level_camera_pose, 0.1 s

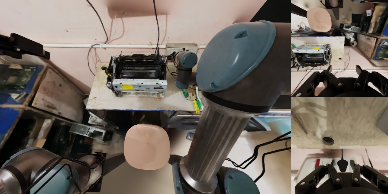R 214 574 614, 1 65 76, -100 0 2, 62. L -358 238 264, 0 89 46, -100 -1 2, 88. Camera 651, -1 90 44, 100 1 0
R554644403501565576400500502062 L410560316500589546400499502088

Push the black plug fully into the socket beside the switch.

R553644405502565576400500502062
